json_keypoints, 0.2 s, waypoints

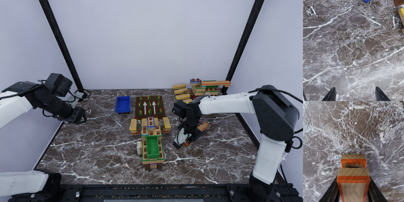R 239 -177 37, 2 -2 -100, 77 64 0, 31. L 241 332 201, 40 -10 -91, -26 -96 0, 51. Camera -179 3 660, 76 1 -65, 0 -100 -1
{"right": {"points": [236.5, -174.5, 156.5, 219.6, -193.4, 36.5, 259.0, -160.8, 36.7]}, "left": {"points": [193.1, 344.7, 310.1, 231.2, 297.8, 200.5, 250.0, 366.6, 200.7]}}

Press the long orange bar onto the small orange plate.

{"right": {"points": [236.8, -175.3, 151.6, 232.0, -184.3, 31.6, 247.4, -171.6, 31.7]}, "left": {"points": [193.0, 344.7, 310.0, 230.9, 297.6, 200.3, 249.9, 366.9, 200.6]}}
